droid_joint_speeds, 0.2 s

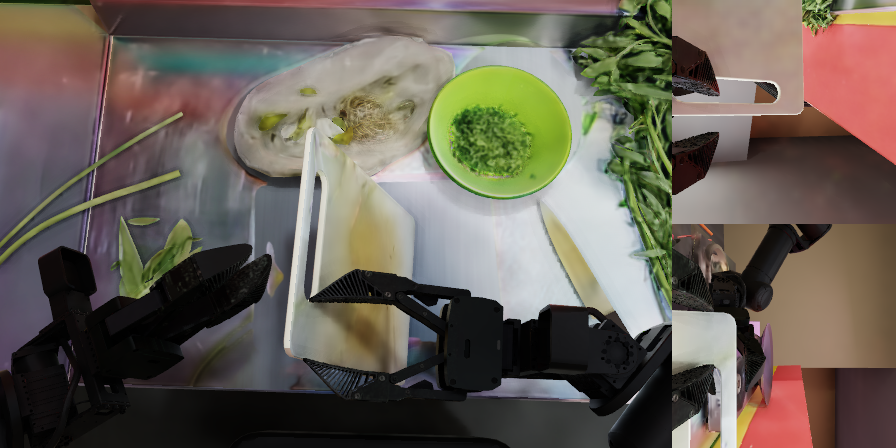R joints 1 -39 44 -114 -25 -12 38, 249 95 259, 6 100 4, 100 -6 0, 51. L joints 22 50 -9 -99 119 48 -47, 310 146 266, 49 -81 32, 2 37 93, 35. Camera 172 71 890, 27 1 -96, 3 -100 0

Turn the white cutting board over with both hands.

[0.01, 0.00, -0.01, -0.01, 0.00, 0.00, 0.00, 0.68, 0.00, 0.00, 0.00, 0.01, 0.00, 0.01, 0.00, 0.63]
